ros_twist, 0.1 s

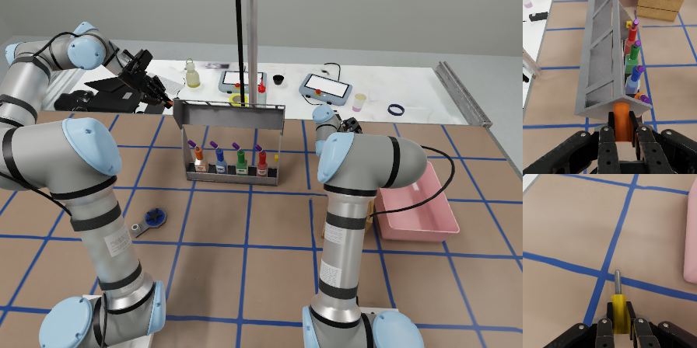R 756 -437 46, 16 -55 -82, -96 -28 0, 18. L 699 294 329, -1 -64 -77, -100 2 0, 19. Camera -110 -63 949, 63 1 -78, 4 -100 1

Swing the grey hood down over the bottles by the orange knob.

right_twist: {linear: {x: 0.000, y: 0.000, z: 0.000}, angular: {x: 0.00, y: 0.00, z: 0.00}}
right_gripper: {position: 0.000}
left_twist: {linear: {x: -0.035, y: 0.000, z: -0.002}, angular: {x: 0.00, y: 0.00, z: 0.00}}
left_gripper: {position: 0.000}
